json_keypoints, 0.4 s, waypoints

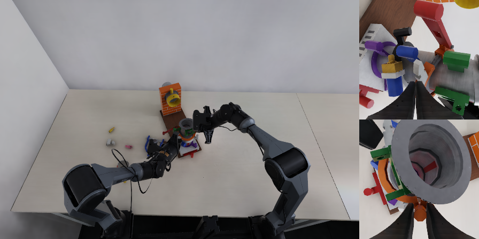R 365 -29 158, 21 45 -87, 97 1 24, 13. L 308 59 142, 78 -39 -50, 44 -22 87, 0. Camera -117 41 929, 57 2 -82, 3 -100 0
{"right": {"points": [340.7, -83.4, 261.8, 349.5, -29.6, 153.7, 381.2, -29.1, 161.4]}, "left": {"points": [214.5, 105.1, 201.4, 312.1, 56.4, 150.5, 303.3, 60.8, 133.2]}}

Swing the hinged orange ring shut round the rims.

{"right": {"points": [341.3, -82.5, 261.7, 355.1, -29.3, 154.6, 374.6, -29.1, 159.1]}, "left": {"points": [228.1, 116.3, 206.4, 325.3, 67.6, 154.7, 316.3, 72.2, 137.4]}}
